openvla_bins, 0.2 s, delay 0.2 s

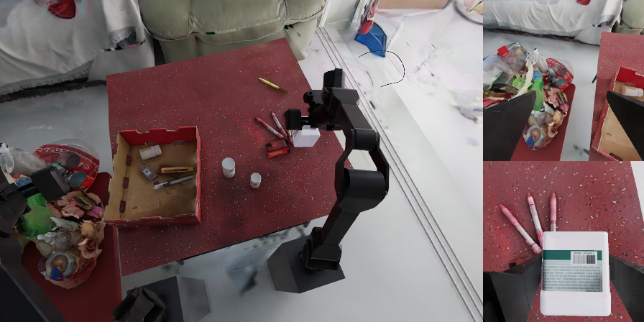R 216 -117 866, -17 12 98, 98 -1 18, 64. L -468 56 549, -43 -28 86, 86 -42 29, 86. Camera 802, -1 -44 -90

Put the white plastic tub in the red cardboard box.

93 135 101 120 128 126 158 128 128 128 128 128 128 255
